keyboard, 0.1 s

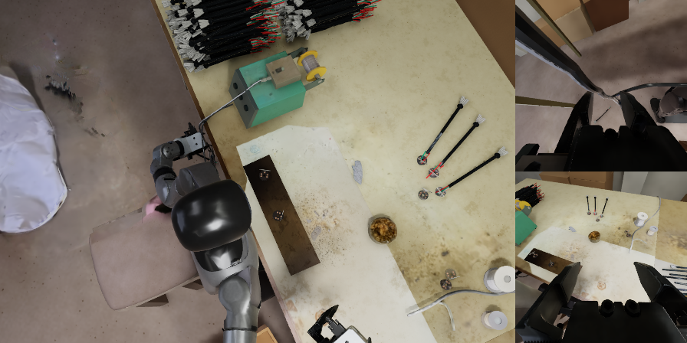R 184 894 -42, 57 59 57, 70 2 -72, 81. L -174 1310 509, 62 63 47, 33 34 -88, 36. Camera 1153, 0 96 29, 100 0 0

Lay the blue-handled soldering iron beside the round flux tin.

L> x1
